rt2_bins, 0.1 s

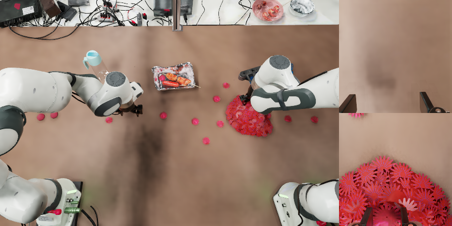R 453 -359 62, 0 0 -100, 31 -95 0, 35. L 388 237 43, -1 4 -100, -4 -100 -4, 76. Camera -2 4 1070, 36 3 -93, 2 -100 -2

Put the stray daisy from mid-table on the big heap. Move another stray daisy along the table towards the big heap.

0 128 128 128 128 128 128 255 126 145 126 128 128 126 35
